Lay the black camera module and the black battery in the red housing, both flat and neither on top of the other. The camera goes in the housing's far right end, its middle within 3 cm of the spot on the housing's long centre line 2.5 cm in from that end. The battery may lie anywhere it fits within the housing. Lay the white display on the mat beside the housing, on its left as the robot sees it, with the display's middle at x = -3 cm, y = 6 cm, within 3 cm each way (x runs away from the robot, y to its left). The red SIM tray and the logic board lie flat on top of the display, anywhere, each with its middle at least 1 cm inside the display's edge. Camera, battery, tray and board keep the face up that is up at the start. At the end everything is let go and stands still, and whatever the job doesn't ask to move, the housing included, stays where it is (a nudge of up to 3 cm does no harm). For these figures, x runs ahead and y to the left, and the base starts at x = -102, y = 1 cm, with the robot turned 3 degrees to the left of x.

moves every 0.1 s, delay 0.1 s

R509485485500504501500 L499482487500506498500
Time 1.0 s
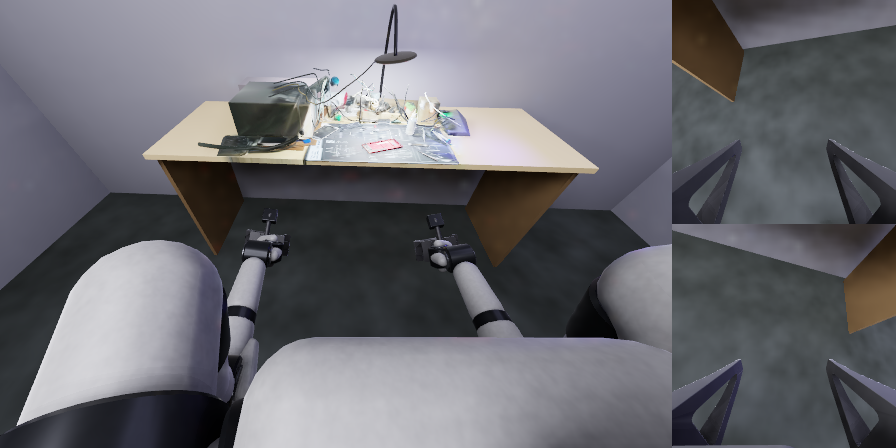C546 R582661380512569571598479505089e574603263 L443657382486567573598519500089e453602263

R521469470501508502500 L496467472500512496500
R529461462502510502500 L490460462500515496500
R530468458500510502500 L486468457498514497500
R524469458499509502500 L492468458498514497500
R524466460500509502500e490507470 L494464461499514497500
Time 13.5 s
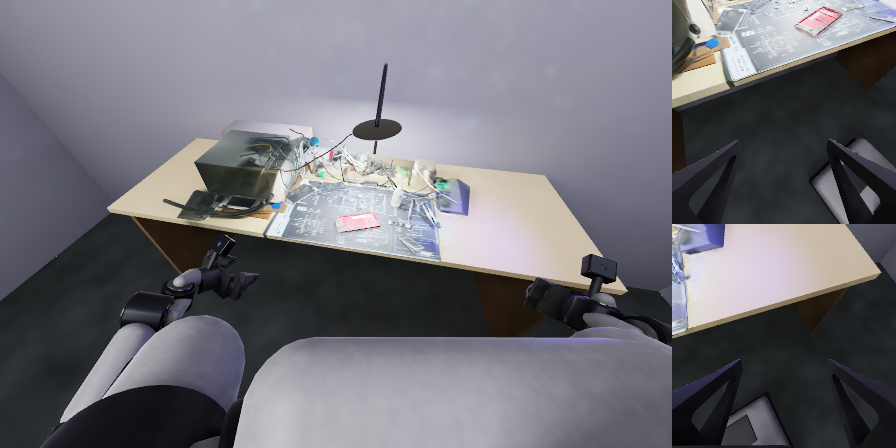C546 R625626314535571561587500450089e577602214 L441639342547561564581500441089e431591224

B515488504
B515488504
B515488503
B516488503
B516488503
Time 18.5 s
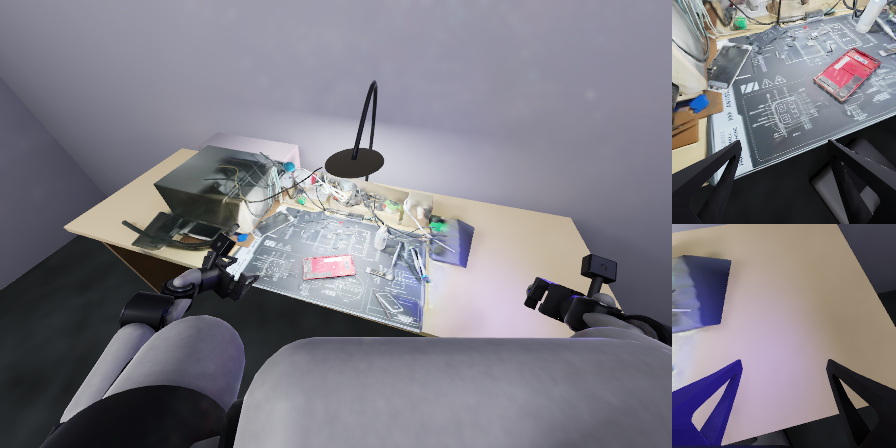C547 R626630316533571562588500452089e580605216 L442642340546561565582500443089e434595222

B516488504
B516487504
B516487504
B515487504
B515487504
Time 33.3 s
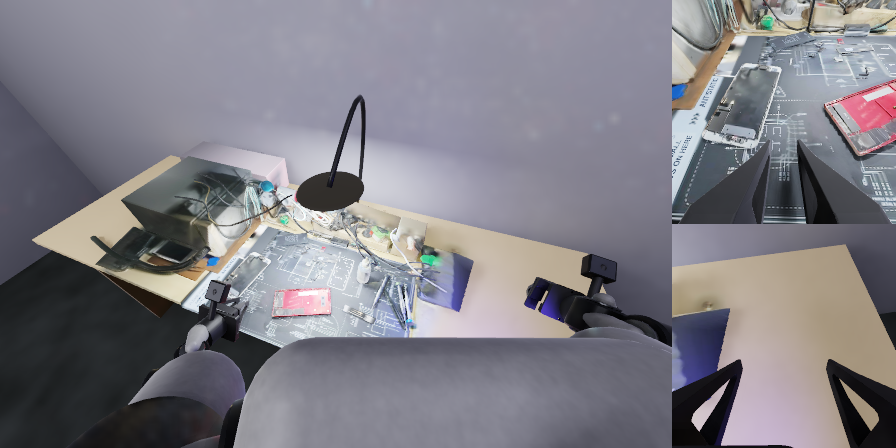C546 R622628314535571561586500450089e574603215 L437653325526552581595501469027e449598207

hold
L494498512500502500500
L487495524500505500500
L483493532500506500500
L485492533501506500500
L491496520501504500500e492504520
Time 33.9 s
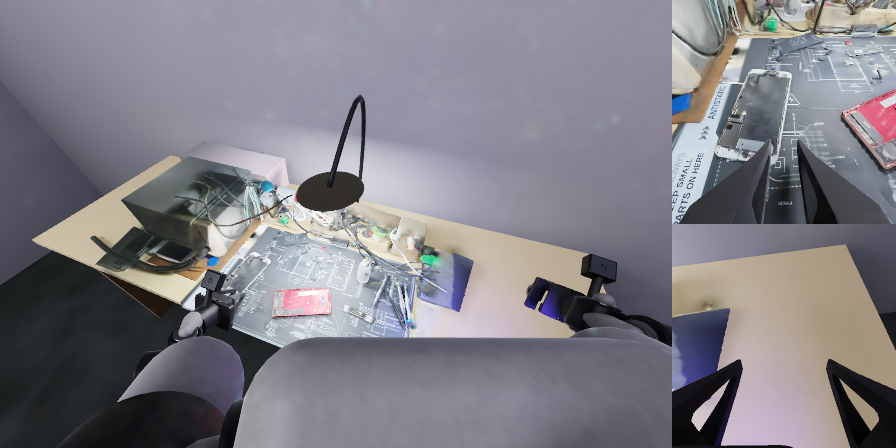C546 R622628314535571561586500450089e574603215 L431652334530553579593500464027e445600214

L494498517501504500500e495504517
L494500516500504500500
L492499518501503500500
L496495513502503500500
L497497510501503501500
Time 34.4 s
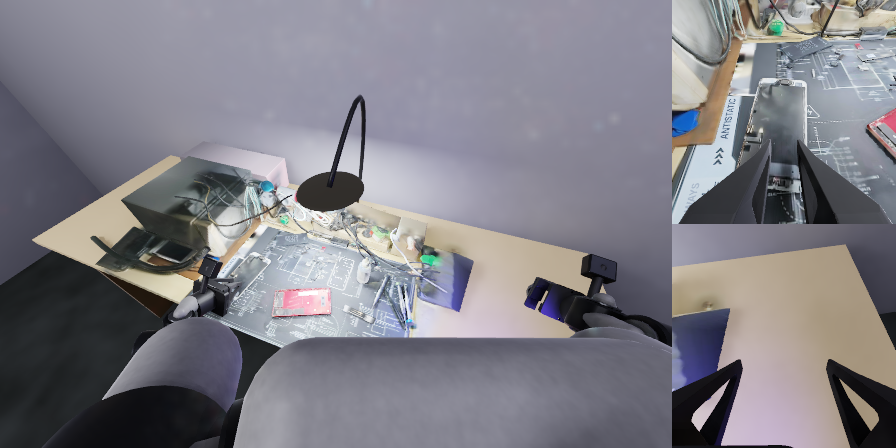C546 R622628314535571561586500450089e574603215 L428653341534553578592499460027e441601222

L497499510
L497498511501503501500
L497497510501503500500
L497498508
L497498509501502501500
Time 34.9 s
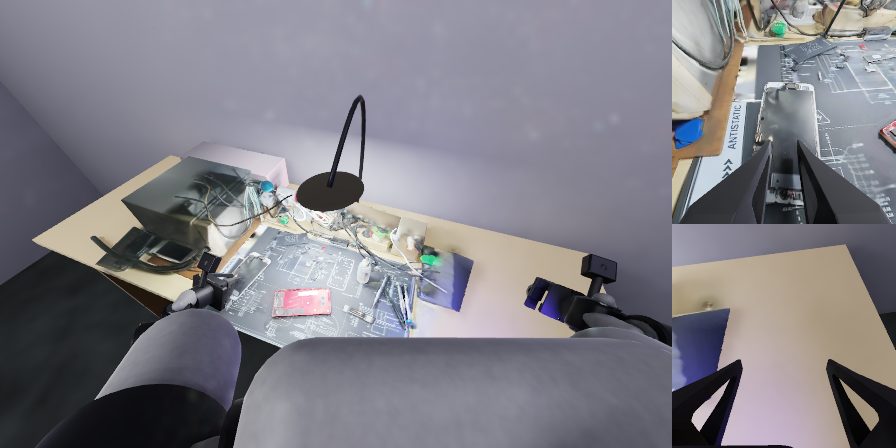C546 R622628314535571561586500450089e574603215 L426654344536553576591499458027e439601226

L498498509502503501500
L498498506
L500497503
L501498502
L501498502
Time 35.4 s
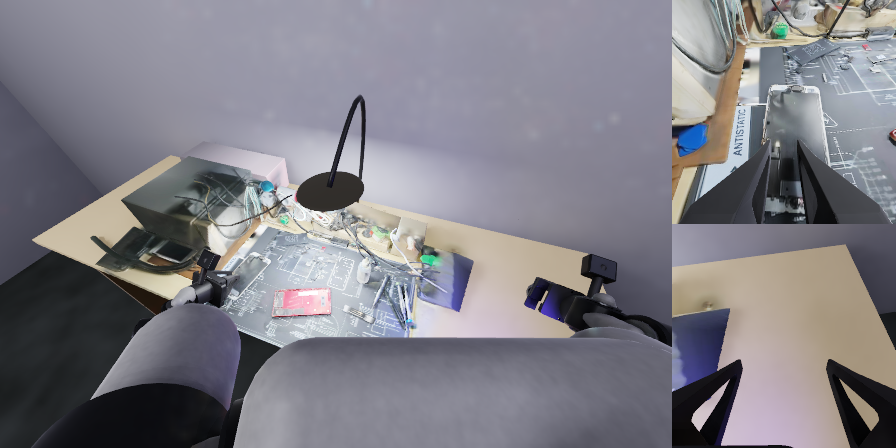C546 R622628314535571561586500450089e574603215 L426654346537553576590500456027e438601229

L501498502
L501497501
L501498501
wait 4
L500503499
L501508498
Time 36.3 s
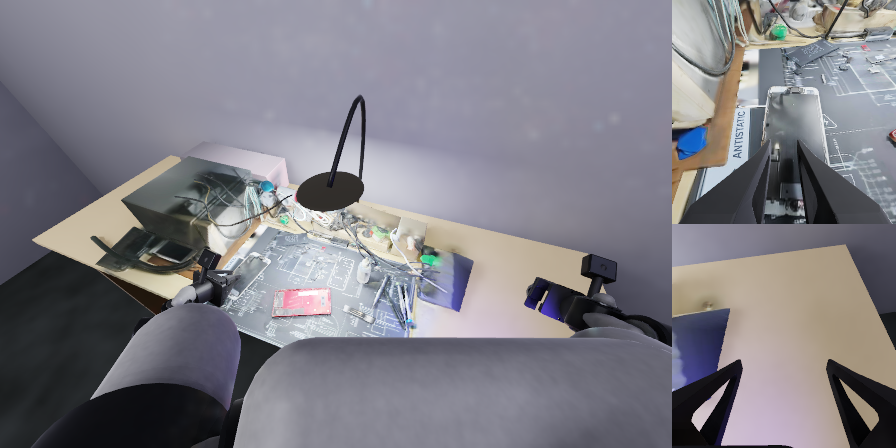C546 R622628314535571561586500450089e574603215 L426654347538552576589501455027e438601229

L501510498
L500508499
L498506501
L499508500
L499511498
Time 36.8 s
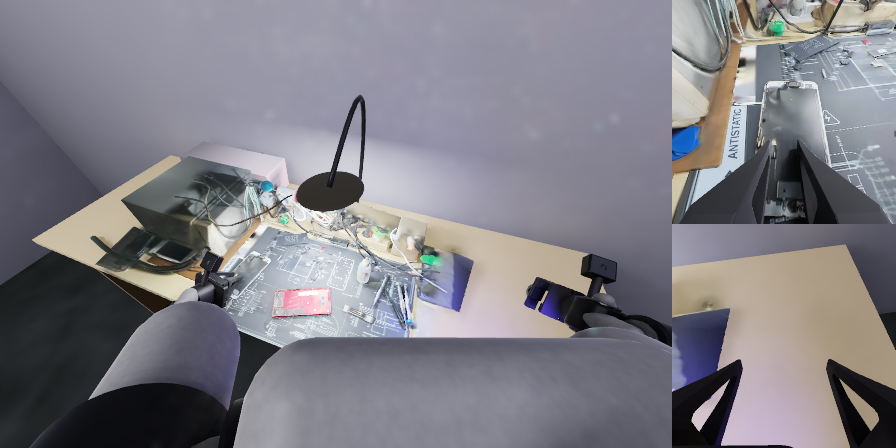C546 R622628314535571561586500450089e574603215 L426656347539552576589502454027e438601230

L500512497
L500511495497498499500
L500511493497498499500
L501511489497498499500
L504511485497498499500
L509511475497498499500
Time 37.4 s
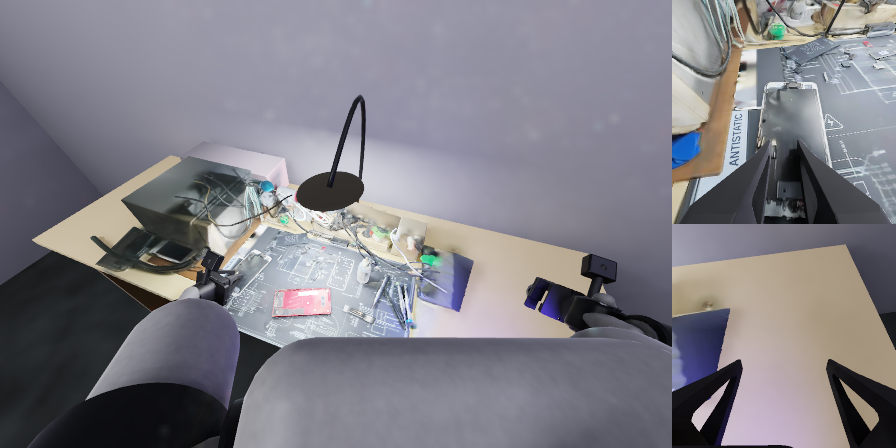C546 R622628314535571561586500450089e574603215 L427656348539550577588503453027e438601229

L511512467496498499500
L513512463496498499500
L513512462496498499500
L513512462496498499500
L511512465497498499500
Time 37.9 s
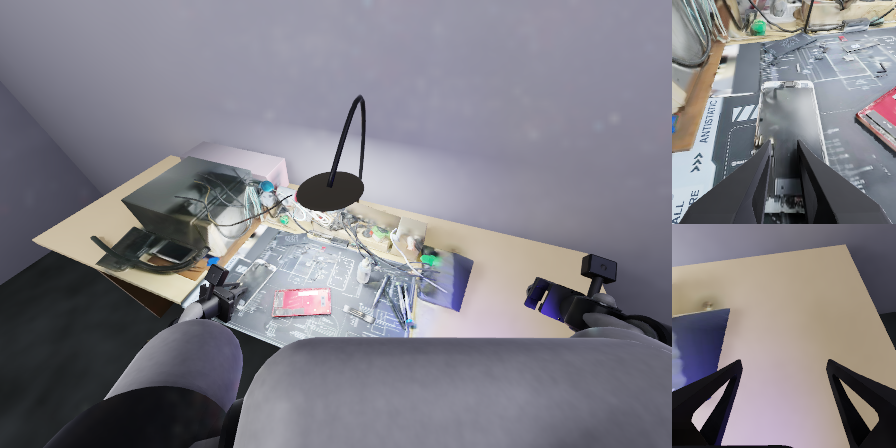C546 R622628314535571561586500450089e574603215 L434656335540551577588503453027e442600219

L507511472497497499500
L504511478496497499500
L502512480496498499500e515501488
L500505484496498499500e515501490
L499499487496498499500
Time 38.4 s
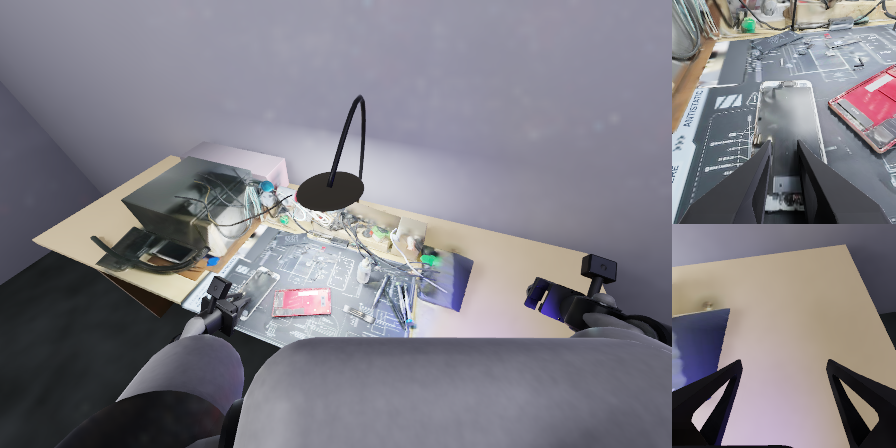C546 R622628314535571561586500450089e574603215 L437656329539550577588502453027e446600212

L499494491496498500500
L498489495
L499491498
L498497498e507502498
L499501497e507502499
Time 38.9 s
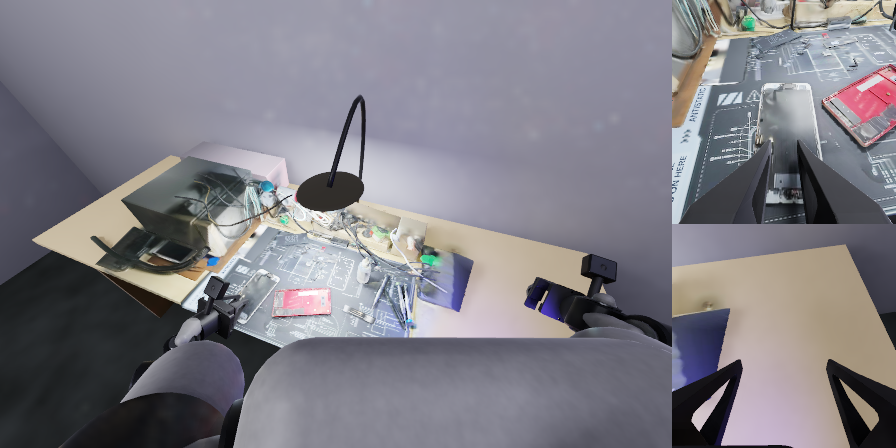C546 R622628314535571561586500450089e574603215 L437654327539553576589501454027e448599210

L497500498
L497499499
L497499499
L499498499
hold
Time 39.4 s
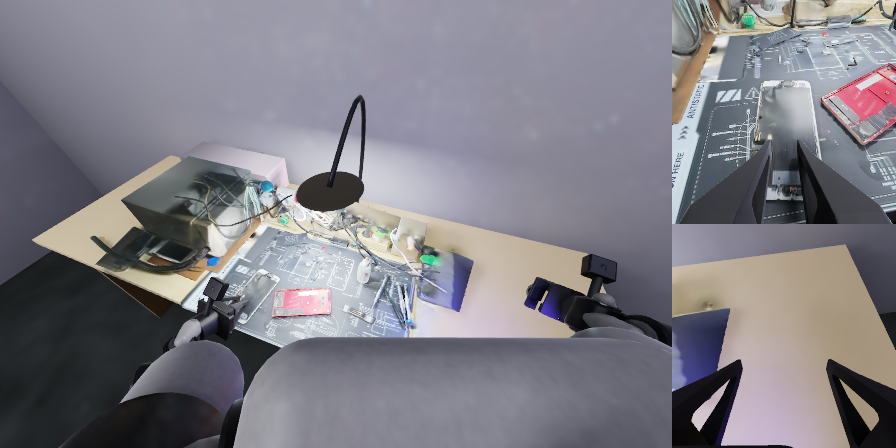C546 R622628314535571561586500450089e574603215 L436654326538553576589501455027e449600210

hold
hold
hold
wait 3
L505495514500502499540
L510491527500503499540
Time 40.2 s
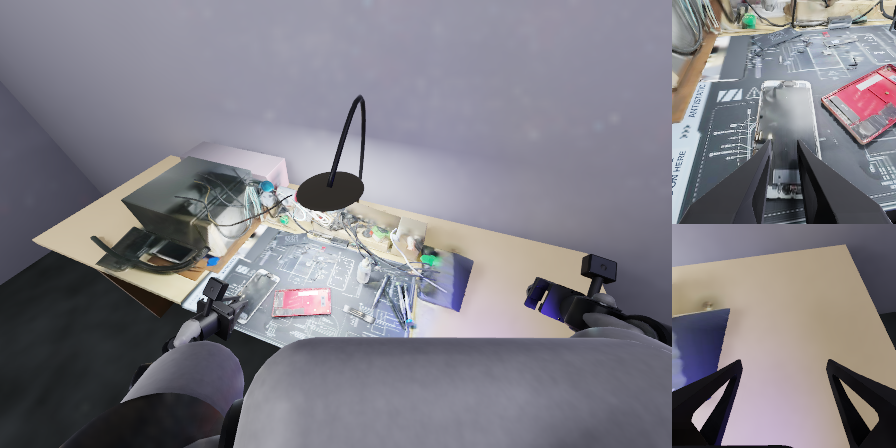C546 R622628315535571561587500450089e574603215 L436654326538554575590500455040e448600211

L511488531501504499540
L510492532500505500529
L512497534499507499518
L512499537500508499507
L506497526500505500500e493503525
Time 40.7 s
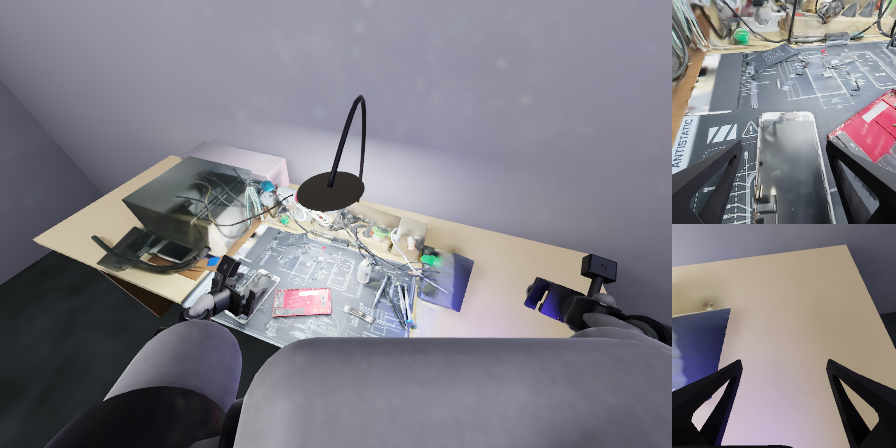C546 R622628314535571561586500450089e574603215 L443651343546552572585497448088e444602223

L508497525500505500500
L511500530499506499500
L514499537499507498500
L506495527500505500500
L507496526500505500500
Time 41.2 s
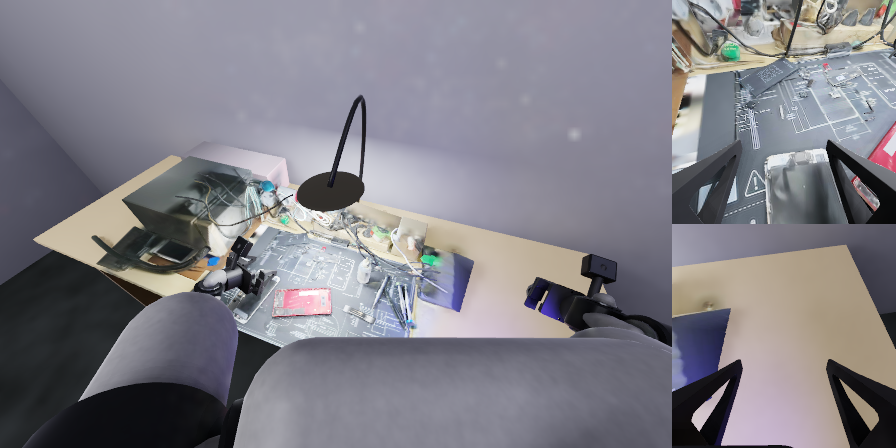C546 R622628314535571561586500450089e574603215 L447650356553552568580496441088e440603238

L511502529499505499500
L513501534500506499500
L511495537501505499500
L511497534501505499500
L511498528501504499500
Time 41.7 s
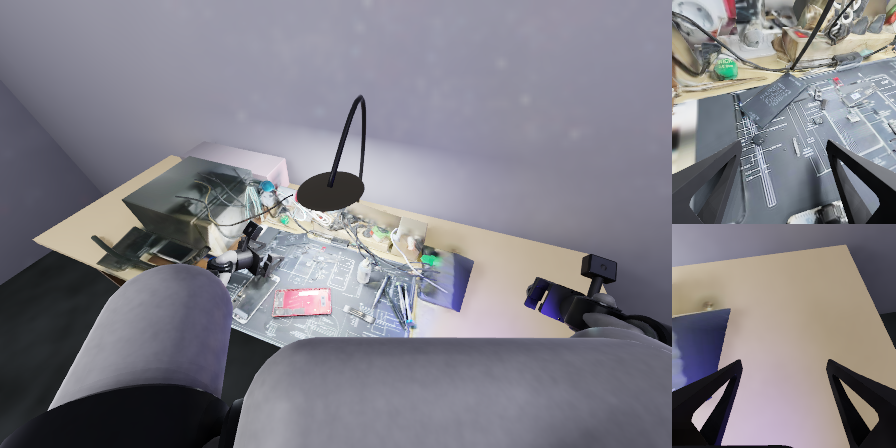C546 R622628314535571561586500450089e574603215 L452653370558553562576492435088e439601253

L507497517501503500500
L507497514
L507500513501503500500
L507500513
L506498512
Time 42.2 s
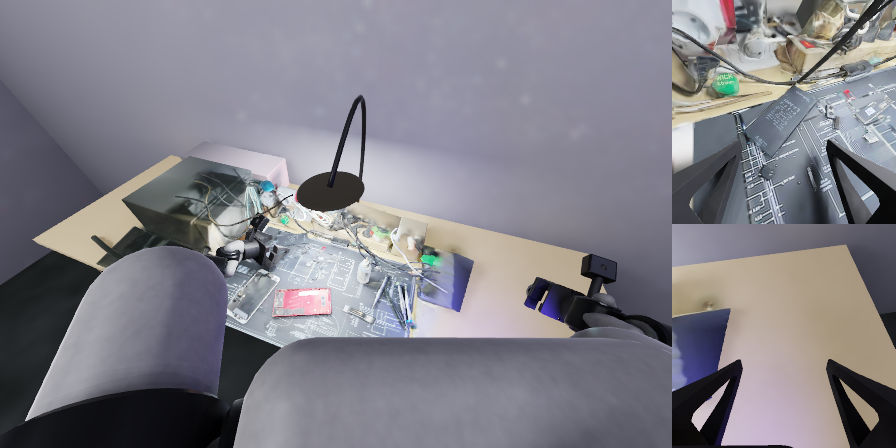C546 R622628315535571561586500450089e574603215 L454653377560552561574492433088e440600262

L506498510
L506499509500503500500
L505500508
L505498509
L506498508
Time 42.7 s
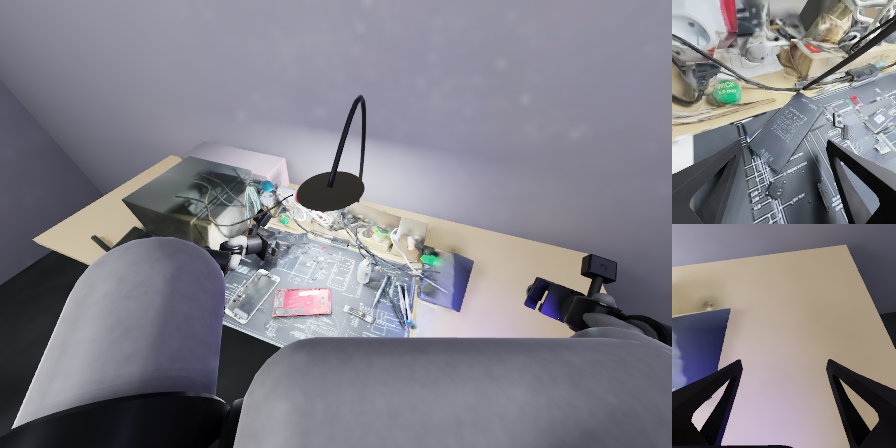C546 R622628315535571561586500450089e574603215 L455654381561552560573492432088e441598267

L505499504
L503498502
L503499501
L503499501
L503499501
L503499501
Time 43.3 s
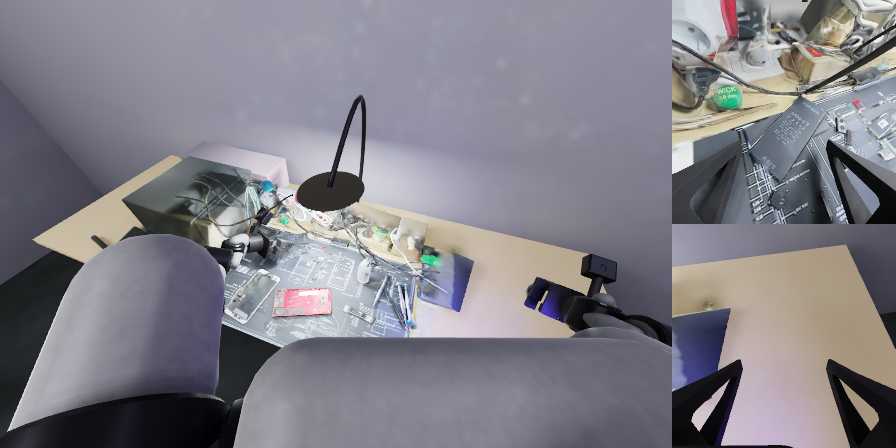C546 R622628315535571561586500450089e574603215 L456653382561552559573492432088e442598268

L502499500
hold
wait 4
L500503501
L501507501
L501508500
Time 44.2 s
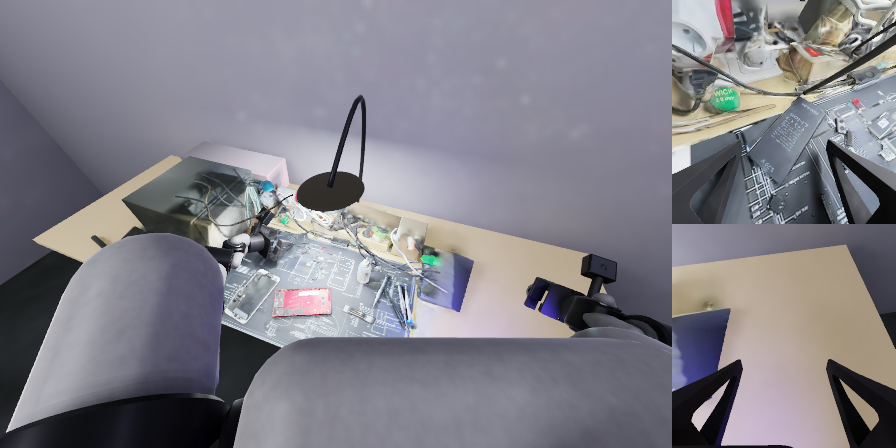C546 R622628315535571561586500450089e574603215 L456655382561553559572493431088e442598269

L502505500
L502501498
L503501495500501499500
L503501488500502499500
L503501483500503500500
